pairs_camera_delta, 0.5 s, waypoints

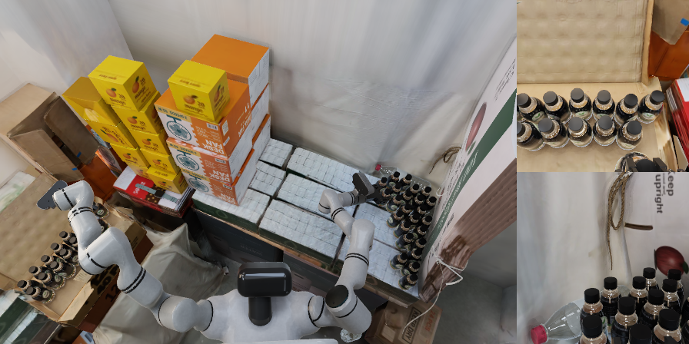R 537 91 1352, 86 -8 50, 37 78 -50, 51. L -609 169 1134, -32 32 89, 47 -76 44, 24. Camera 1303, -2 -54 -84

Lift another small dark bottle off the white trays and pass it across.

R: position x=+11 y=+3 z=+12 rotation rx=-0.1 ry=+0.1 rz=-0.2 grip=-1 | L: position x=-3 y=+28 z=+46 rotation rx=-0.1 ry=-0.1 rz=-0.1 grip=-24
